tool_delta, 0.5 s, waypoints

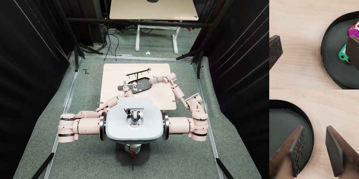R 221 1284 803, -19 82 54, 94 -1 35, 26. L -76 1280 718, -7 82 57, 99 0 13, 82. Camera 1357, 2 88 47, 100 -2 0

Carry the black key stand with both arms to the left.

R500497501500500500499 L493511499498501502494
